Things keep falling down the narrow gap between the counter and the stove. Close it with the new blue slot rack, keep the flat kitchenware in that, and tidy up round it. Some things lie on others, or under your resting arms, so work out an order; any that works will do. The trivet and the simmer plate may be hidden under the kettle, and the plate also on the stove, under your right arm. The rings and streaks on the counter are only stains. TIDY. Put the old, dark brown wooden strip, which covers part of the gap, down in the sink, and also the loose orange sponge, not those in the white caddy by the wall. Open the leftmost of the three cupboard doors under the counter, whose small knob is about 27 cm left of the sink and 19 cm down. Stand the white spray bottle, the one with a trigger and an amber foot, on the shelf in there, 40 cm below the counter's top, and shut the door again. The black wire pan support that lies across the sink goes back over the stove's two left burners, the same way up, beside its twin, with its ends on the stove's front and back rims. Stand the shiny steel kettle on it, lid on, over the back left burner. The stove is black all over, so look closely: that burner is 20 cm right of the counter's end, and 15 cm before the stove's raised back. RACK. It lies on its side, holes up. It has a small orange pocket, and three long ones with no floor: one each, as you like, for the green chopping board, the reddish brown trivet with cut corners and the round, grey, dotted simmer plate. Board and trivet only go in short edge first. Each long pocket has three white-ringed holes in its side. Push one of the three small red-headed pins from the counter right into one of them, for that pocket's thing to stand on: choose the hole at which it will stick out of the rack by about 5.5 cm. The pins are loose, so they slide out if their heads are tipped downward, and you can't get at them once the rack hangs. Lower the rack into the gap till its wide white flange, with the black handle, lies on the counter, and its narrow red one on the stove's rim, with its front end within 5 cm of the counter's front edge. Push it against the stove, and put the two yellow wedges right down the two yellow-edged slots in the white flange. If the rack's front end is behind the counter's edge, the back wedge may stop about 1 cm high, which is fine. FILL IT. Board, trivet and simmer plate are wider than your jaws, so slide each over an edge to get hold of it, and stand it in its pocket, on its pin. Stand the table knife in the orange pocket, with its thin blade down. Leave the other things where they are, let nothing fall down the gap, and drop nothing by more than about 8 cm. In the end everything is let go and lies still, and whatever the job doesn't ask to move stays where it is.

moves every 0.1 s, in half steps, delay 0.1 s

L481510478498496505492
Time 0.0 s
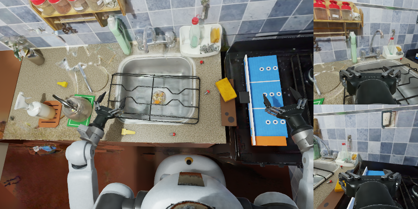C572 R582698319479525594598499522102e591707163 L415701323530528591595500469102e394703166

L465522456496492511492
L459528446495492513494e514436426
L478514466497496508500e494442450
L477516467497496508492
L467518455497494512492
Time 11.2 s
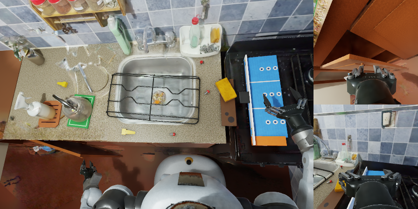C572 R582698319479525594598499522102e591707163 L343786249448565555568571480033e399675142

L529488555498496501490
L504492555503502501483
L485498561501502502485
L486498552500500500490
L465500511500502500500
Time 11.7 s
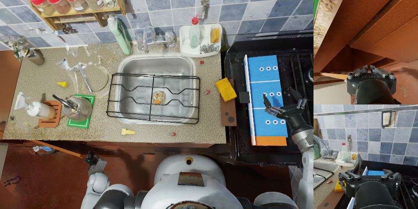C572 R582698319479525594598499522102e591707163 L344785263447565554568571481009e397682147

L440502483498506501500
L453500482
L473500464497506503500
L475500439495510504500
L468504422491508504500
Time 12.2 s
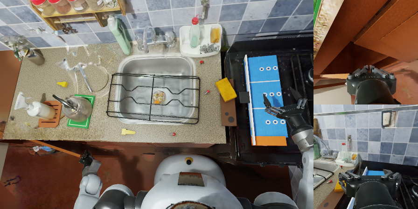C572 R582698319479525594598499522102e591707163 L338785258451566558566571475008e394677147

L463506420491506504500
L462504423493508505500e507460482
L460504424492508506500
L455504422492508506500
L453504422492510506500
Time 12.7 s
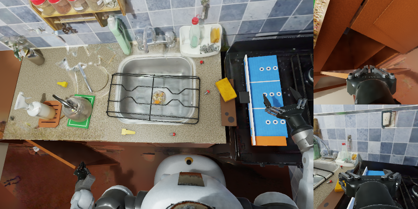C572 R582698319479525594598499522102e591707163 L332785242456568559562571466008e394666143

L453504427492508506500
L449502428492508508500
L449500433494510507500
L450500435493508505500
L460500454493504505500
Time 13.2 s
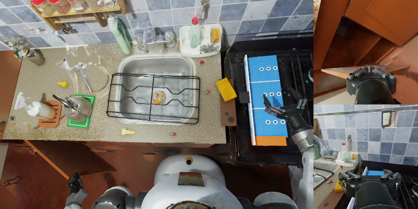C572 R582698319479525594598499522102e591707163 L324786226460569560556570456008e392660142

L467498464496504506500
L472498471500506504500
L468498466497504503500
L471500469
L476498476497502503500
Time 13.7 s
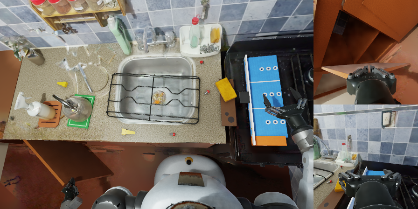C572 R582698319479525594598499522102e591707163 L319786220461569561553571453008e391658143

L479498481499504503500
L479498481
L478498479497502503500e504506498
L481498482e505506498
L483498486
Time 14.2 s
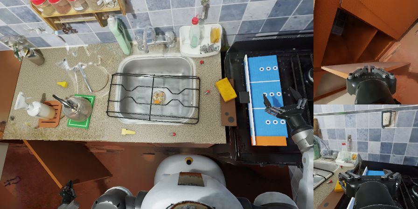C572 R582698319479525594598499522102e591707163 L316786217463570561551571450008e390658143

L486498489
L489498494
L491498495
L491498495
L491498495
L491498495
L492498497
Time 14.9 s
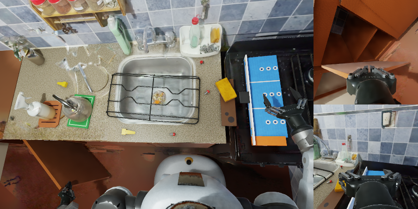C572 R582698319479525594598499522102e591707163 L315786215462570561551571450008e391658143

L496498500
hold
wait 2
L525476511
L550454524502500499500
L546442550510498487514
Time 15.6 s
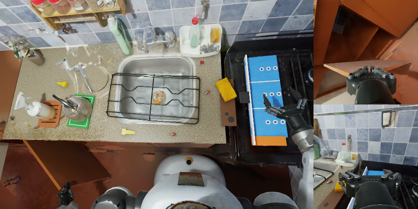C572 R582698319479525594598499522102e591707163 L317781216460569560550571451008e392656142

L525436572515494478514
L504428583516490476525e508490494
L499428588517490473518e510506493
L494424590519488474527
L493426588517488475519
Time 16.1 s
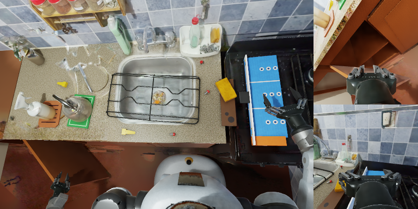C572 R582698319479525594598499522102e591707163 L316761236468568566572563471044e394652140

L496428585517490475528e493516505
L496428585517490475519e499530503
L493426584518488477527
L494424586518488477519
L496426585517488475526
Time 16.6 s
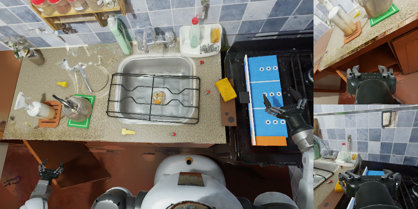C572 R582698319479525594598499522102e591707163 L313744254473564572586549489080e391655142

L496426585517490475518e478530519
L496424585517490475516e477534521
L492424582517488475508
L492424582517488475500
L492424580517488475500
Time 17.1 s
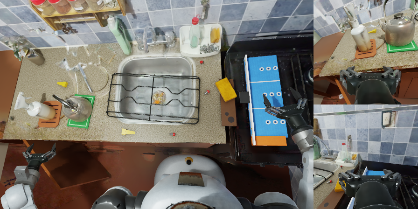C572 R582698319479525594598499522102e591707163 L309725274477558578596527508101e384660148

L493424579518488477500
L493424579518488477500
L493424579517490475500
L492422580516490476500
L495454548510494487500
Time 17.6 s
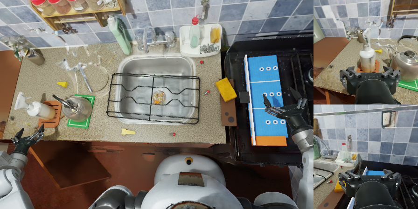C572 R582698319479525594598499522102e591707163 L306705293480551583597502523101e377665156

L504486518e492488506
L505504502e498484496
L508504503
L510502507
L510502507
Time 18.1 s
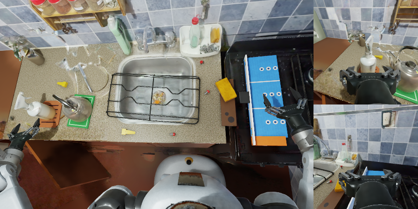C572 R582698319479525594598499522102e591707163 L305703295479550584597500524101e375664159

L507500506
L503498503
hold
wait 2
L494522516
L488544532
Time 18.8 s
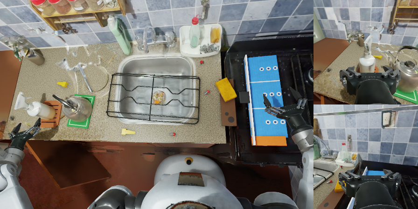C572 R582698319479525594598499522102e591707163 L306704297480550585597500522101e373664161

L484548544
L480540548e468490540
L483534551e467486543
L483538545
L485528535
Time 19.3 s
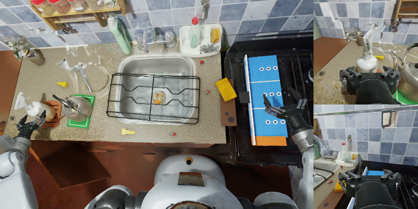C572 R582698319479525594598499522102e591707163 L303715310481550584598500522101e367664169

L488520527
L490512511500498500460
L495504502500498500460
L495500498500498500460
L500500500500500500460
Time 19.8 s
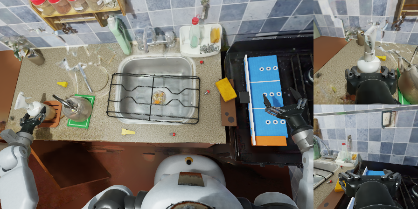C572 R582698319479525594598499522102e591707163 L301717314480550584597501523079e364664174

L500500500500500500460
L500500500500500500460
L500476500
L500450500
L499428503
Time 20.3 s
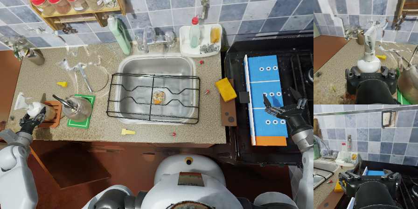C572 R582698319479525594598499522102e591707163 L301716312480553583597500523079e364663173

L497410512508500503490
L499438513505500502490e497476497
L500466509e497480499
L500480509
L499476512506502504490
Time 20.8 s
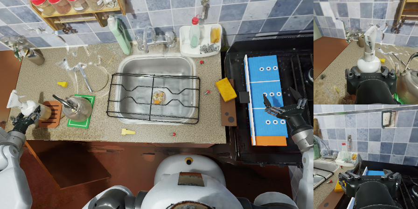C572 R582698319479525594598499522102e591707163 L301708312480553583597500524079e364660172

L498476510506500504490
L498476510507500501490
L499482507
L498488505
L496494502
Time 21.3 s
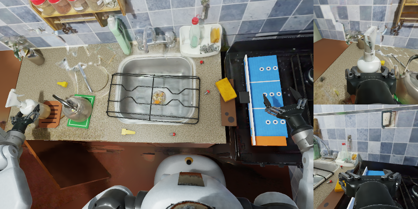C572 R582698319479525594598499522102e591707163 L301705313480551584597500523079e364661172

L499496503
hold
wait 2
L502502471
L507504440498498501490
L507512422
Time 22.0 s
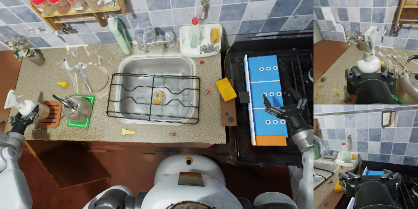C572 R582698319479525594598499522102e591707163 L301705308479550584597500524079e366660169

L510510452497498499490
L513508455499498498490e520472465
L514508442e529468457
L509516422496496500490
L506512449
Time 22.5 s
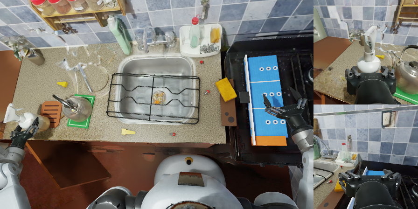C572 R582698319479525594598499522102e591707163 L303707292477551583596500527079e374657158

L513510455498498501490
L517514444
L512524423496496500490
L509522450
L515526459497498499490
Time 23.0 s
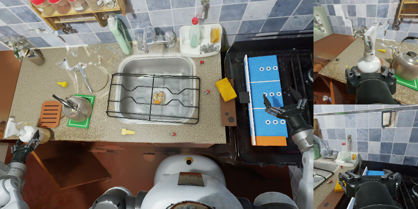C572 R582698319479525594598499522102e591707163 L304710278474552582595501530079e383656149

L520534450499498498490
L515546430497496497490
L510530454
L514536468497498499490e526522484
L519552463497498499490e532528484
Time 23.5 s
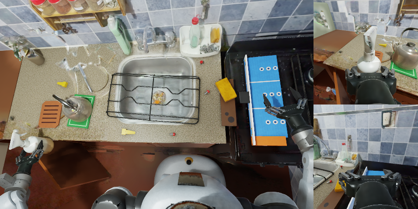C572 R582698319479525594598499522102e591707163 L307716268472551581595501532079e390658143

L520566452498496496490
L512542468
L513546479499498498490
L515560478499496498490
L519578468497496497490
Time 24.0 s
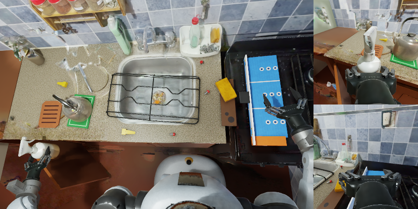C572 R582698319479525594598499522102e591707163 L310729260470552580594500535079e396663141

L512552477
L511550486499498498490
L513562490
L519582483498496496490
L513556485
